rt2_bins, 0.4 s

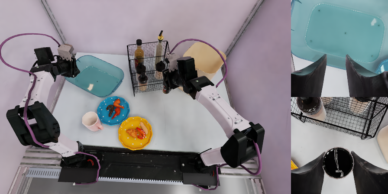R 373 -117 222, 68 40 -62, 50 -86 -1, 39. L 431 386 206, 78 -20 -59, -24 -97 1, 30. Camera -114 -8 864, 51 0 -86, 4 -100 2

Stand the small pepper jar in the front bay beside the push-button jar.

0 163 131 144 129 128 124 168 128 128 128 128 128 128 167
